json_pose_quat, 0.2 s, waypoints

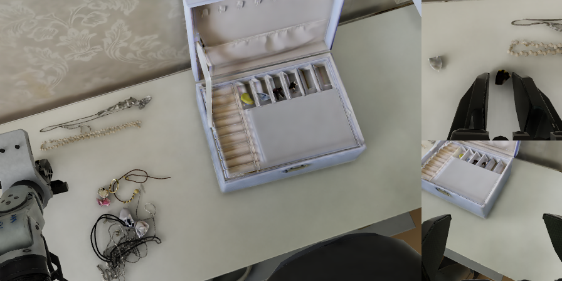R 173 -271 203, 74 36 -57, 40 -91 -5, 82. L 390 279 11, 64 -3 -76, -6 -100 -1, 20. Camera 108 81 769, 30 -10 -95, -32 -95 0
{"right": {"position": [0.173, -0.271, 0.203], "rotation": [0.118, -0.869, -0.169, -0.450], "gripper": 0.082}, "left": {"position": [0.390, 0.279, 0.011], "rotation": [0.006, 0.939, -0.031, 0.343], "gripper": 0.020}}

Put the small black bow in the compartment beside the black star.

{"left": {"position": [0.390, 0.277, 0.010], "rotation": [0.010, 0.939, -0.034, 0.341], "gripper": 0.021}}
